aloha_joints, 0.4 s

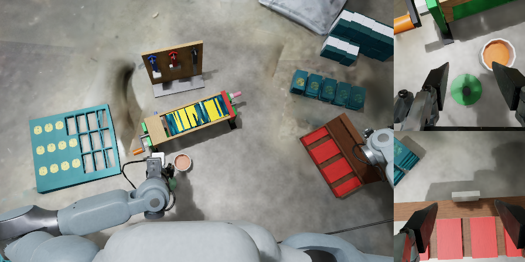R joints -99 14 39 95 130 -7 54, 323 -650 235, 20 -39 -90, -90 -44 0, 65. L joints 50 -45 43 -123 -88 10 -78, 271 112 178, 41 1 -91, 3 -100 0, 48. Camera 126 -12 1329, 23 -1 -97, -3 -100 0
[0.868, -0.786, 0.753, -2.142, -1.532, 0.168, -1.355, 0.48, -1.728, 0.245, 0.679, 1.663, 2.267, -0.113, 0.951, 0.65]

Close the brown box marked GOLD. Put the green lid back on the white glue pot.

[0.975, -0.797, 0.789, -2.075, -1.444, 0.139, -1.278, 0.49, -1.728, 0.245, 0.679, 1.663, 2.267, -0.113, 0.951, 0.65]
